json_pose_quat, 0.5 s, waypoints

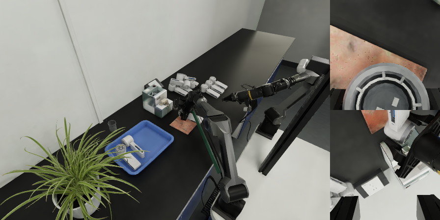R 253 -140 211, 80 24 -55, 5 88 47, 34. L 466 -38 57, 39 -15 -91, 40 -86 31, 55. Camera 0 741 842, 48 -60 -64, -78 -62 0
{"right": {"position": [0.253, -0.140, 0.211], "rotation": [0.426, 0.130, 0.872, 0.204], "gripper": 0.034}, "left": {"position": [0.466, -0.038, 0.057], "rotation": [0.121, 0.948, 0.234, 0.177], "gripper": 0.055}}

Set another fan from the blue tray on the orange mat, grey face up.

{"right": {"position": [0.253, -0.137, 0.209], "rotation": [0.425, 0.123, 0.873, 0.204], "gripper": 0.035}, "left": {"position": [0.503, -0.043, 0.074], "rotation": [0.017, 0.937, 0.098, 0.336], "gripper": 0.014}}
